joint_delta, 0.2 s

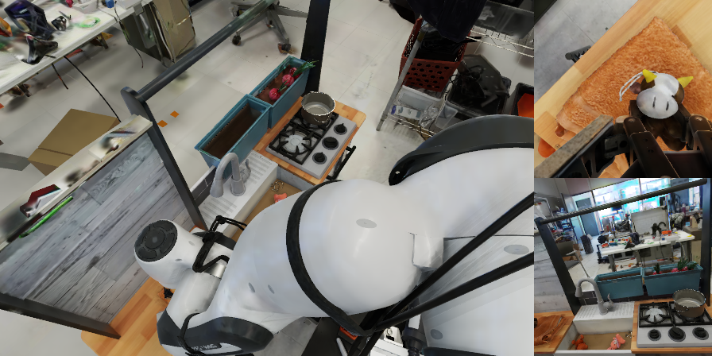R joints 31 58 -7 -93 11 149 56, 595 266 67, -3 -1 -100, 63 78 -2, 34. Camera 369 302 841, 32 -44 -84, -80 -59 0

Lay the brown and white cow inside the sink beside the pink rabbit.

R470462502440504526465466
